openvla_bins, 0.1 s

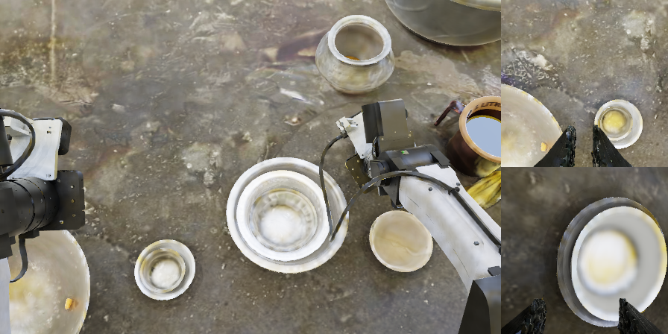R 236 -11 821, 15 -7 99, 84 -52 -16, 49. L -241 37 567, 0 -3 100, 100 -4 0, 14. Camera 825, 0 -42 -91

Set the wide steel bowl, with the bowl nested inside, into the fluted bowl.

127 129 135 124 128 128 132 128 128 128 128 128 128 36
